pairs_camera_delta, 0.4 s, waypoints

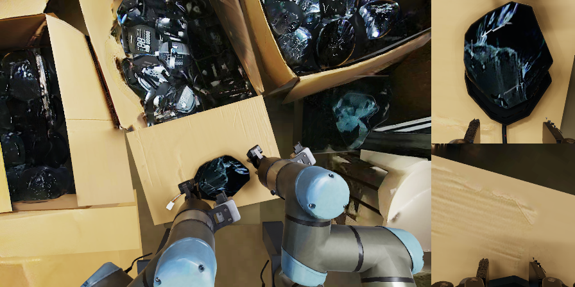R 112 62 678, -18 -6 98, 53 84 14, 39. L -42 137 606, 0 -10 99, 38 92 10, 59. Camera 944, 1 10 -99

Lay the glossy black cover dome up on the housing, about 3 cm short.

R: position x=-14 y=+5 z=+11 grip=+1 | L: position x=-17 y=+4 z=+48 rotation rx=-0.1 ry=-0.1 rz=+0.0 grip=-1
